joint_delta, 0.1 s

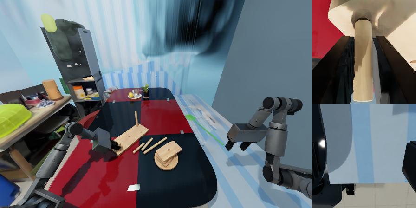R joints 131 -74 -54 -106 11 147 -9, 460 -440 160, 9 2 -100, 1 -100 -2, 72. L joints 56 98 -100 -95 -31 95 -141, 543 253 56, 26 -55 -80, 91 42 0, 14. Base. Camera 79 -1 652, 87 0 -50, 0 -100 1

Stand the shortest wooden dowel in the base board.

L505492516508492479493486 B500500500
